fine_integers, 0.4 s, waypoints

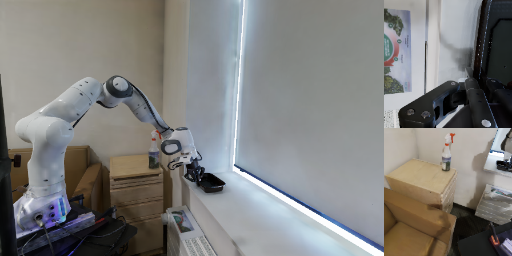R 593 -365 71, 23 -21 -95, 74 -60 32, 10. Camera -369 -813 534, 88 46 -13, 46 -88 3
59300,-36454,7087,25653,12180,1772,968

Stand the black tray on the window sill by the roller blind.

59613,-36547,6420,25706,12025,1955,46
